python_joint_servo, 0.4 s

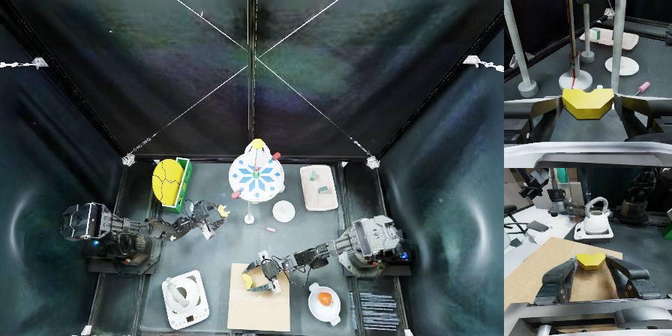R joints 10 12 45 -14 -41 8, -124 5 112, -33 90 -29, 94 35 0, 53. L joints 7 -9 62 -41 -39 25, 133 112 130, 49 -79 -36, -85 -52 0, 54. Camera -204 -2 1250, 43 0 -90, 1 -100 1
right.servo_j([0.172, 0.213, 0.778, -0.246, -0.724, 0.137])
right.gripper.move(0.053)
left.servo_j([0.124, -0.153, 1.084, -0.708, -0.679, 0.435])
left.gripper.move(0.054)

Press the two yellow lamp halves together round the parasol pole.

right.servo_j([0.087, 0.101, 0.790, -0.395, -0.652, 0.257])
right.gripper.move(0.013)
left.servo_j([0.227, -0.360, 1.053, -0.925, -0.490, 0.727])
left.gripper.move(0.013)
